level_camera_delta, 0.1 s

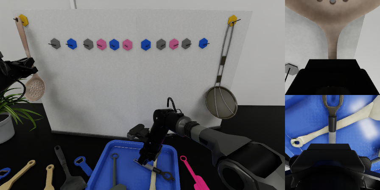R 18 487 422, -21 97 13, -54 -1 -84, 39. L -464 134 596, 11 -28 96, -99 4 13, 14. Camera 549, 0 43 90, 100 0 0

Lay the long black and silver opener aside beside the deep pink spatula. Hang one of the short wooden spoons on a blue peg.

R500500500500500500501 L489506508500499503486
